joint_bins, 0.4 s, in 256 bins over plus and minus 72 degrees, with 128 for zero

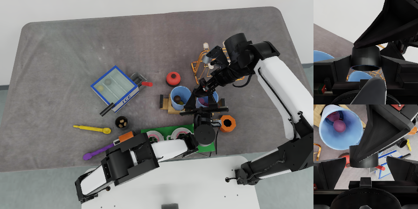R joints 12 97 87 -71 -31 -19, 314 -148 174, 3 54 -84, -55 71 44, 79. L joints -73 128 74 62 -64 155, 305 -148 163, 99 -15 2, -14 -84 52, 54. Camera 35 33 796, 35 -2 -94, -8 -100 -1

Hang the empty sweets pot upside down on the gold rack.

128 129 128 128 128 128 111 128 128 128 128 128 128 111
